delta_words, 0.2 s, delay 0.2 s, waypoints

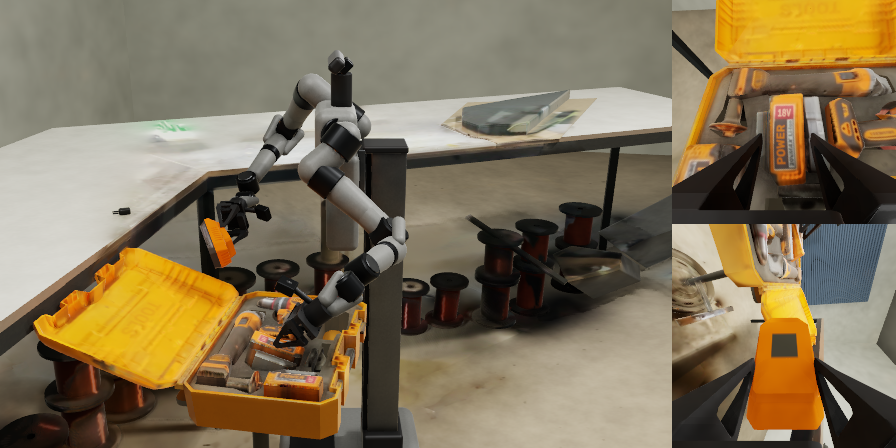R -310 745 1958, -15 35 -92, -18 -93 -33, 70. L -120 798 1456, -75 64 14, 19 1 98, 59. Base. Camera 1728, 0 34 94, 100 0 0

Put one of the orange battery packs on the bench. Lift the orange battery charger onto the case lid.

R tipaway 0 close 41 L left 9 down 15 away 2 tipleft 1 close 2 B500500500
